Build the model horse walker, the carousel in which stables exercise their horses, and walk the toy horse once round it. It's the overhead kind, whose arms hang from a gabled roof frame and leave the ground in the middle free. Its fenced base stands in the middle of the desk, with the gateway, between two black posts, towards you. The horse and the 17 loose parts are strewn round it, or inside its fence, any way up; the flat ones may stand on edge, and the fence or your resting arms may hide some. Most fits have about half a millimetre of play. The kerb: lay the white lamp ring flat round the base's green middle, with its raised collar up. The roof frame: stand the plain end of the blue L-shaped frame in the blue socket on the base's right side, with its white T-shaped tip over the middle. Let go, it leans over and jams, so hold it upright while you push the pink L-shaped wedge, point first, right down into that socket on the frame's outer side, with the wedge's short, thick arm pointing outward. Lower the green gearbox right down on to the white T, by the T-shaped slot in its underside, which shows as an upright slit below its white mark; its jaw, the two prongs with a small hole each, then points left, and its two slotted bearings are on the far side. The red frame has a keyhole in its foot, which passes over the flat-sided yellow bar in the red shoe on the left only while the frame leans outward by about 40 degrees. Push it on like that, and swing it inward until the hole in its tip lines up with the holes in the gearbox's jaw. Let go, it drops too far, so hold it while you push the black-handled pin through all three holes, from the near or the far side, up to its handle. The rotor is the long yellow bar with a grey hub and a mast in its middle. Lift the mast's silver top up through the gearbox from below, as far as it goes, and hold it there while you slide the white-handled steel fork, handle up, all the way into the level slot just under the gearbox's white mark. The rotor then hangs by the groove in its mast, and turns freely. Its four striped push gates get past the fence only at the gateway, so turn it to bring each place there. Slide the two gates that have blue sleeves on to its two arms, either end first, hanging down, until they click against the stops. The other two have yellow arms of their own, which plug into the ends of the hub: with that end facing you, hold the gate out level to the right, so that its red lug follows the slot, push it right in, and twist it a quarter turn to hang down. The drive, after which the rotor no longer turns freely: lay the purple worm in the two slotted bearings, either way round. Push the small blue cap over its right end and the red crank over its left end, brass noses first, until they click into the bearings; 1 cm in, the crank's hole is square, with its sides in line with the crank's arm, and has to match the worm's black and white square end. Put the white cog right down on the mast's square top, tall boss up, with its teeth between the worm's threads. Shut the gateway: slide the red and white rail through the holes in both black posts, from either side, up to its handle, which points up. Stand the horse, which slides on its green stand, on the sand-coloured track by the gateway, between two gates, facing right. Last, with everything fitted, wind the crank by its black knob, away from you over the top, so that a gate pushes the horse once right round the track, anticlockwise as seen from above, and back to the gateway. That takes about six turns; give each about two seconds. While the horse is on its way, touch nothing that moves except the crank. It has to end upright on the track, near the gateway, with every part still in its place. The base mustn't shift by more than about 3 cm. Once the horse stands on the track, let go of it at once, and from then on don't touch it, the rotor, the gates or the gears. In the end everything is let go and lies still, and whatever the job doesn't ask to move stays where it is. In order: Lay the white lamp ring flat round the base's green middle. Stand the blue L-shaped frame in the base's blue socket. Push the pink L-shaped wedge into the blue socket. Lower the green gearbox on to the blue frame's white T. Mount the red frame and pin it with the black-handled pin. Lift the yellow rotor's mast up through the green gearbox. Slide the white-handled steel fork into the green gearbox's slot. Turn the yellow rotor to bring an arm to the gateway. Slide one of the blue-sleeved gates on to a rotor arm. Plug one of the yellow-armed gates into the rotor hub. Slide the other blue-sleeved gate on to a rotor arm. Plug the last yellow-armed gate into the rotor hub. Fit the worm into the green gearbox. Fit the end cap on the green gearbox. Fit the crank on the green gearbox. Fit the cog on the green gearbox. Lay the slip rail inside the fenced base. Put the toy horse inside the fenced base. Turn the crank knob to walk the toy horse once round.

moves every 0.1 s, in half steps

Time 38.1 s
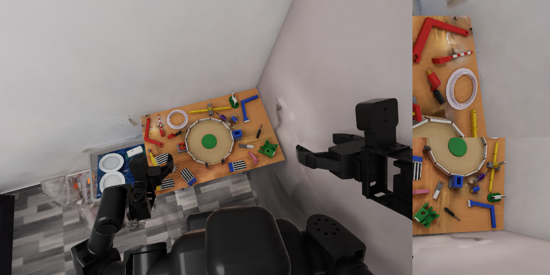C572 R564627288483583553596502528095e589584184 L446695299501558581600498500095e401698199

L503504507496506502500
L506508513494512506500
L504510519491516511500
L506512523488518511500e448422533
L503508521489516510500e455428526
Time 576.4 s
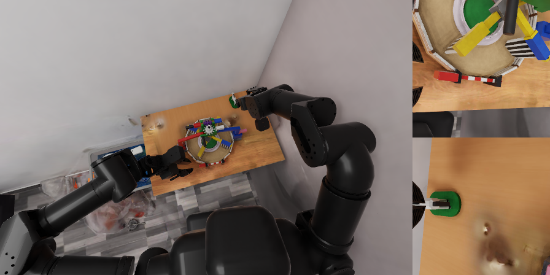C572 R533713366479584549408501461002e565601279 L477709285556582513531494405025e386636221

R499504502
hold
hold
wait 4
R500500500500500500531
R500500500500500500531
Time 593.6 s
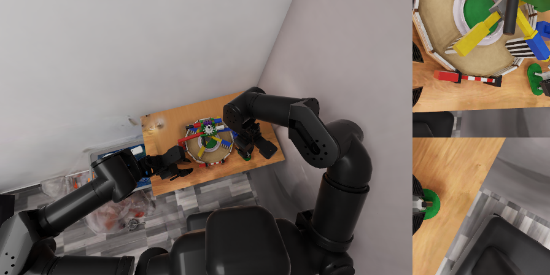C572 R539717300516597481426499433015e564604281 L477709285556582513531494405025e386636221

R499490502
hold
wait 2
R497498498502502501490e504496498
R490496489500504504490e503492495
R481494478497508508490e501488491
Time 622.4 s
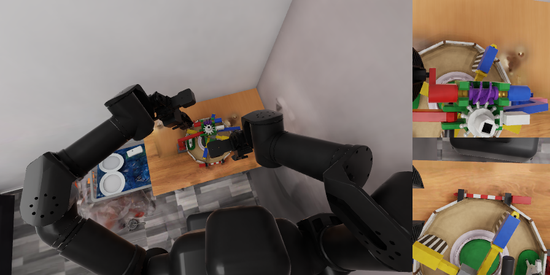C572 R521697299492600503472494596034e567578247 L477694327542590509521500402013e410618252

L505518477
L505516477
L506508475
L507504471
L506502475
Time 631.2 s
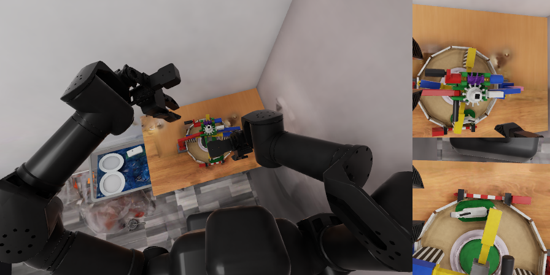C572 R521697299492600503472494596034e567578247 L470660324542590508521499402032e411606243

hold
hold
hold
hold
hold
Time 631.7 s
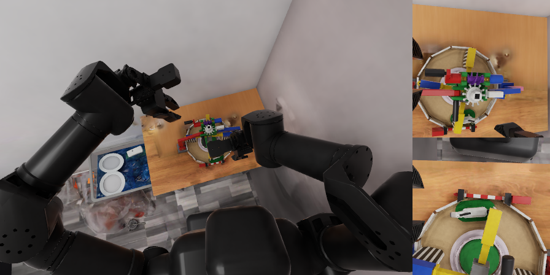C572 R521697299492600503472494596034e567578247 L470660324542590508521499402032e411606243

done
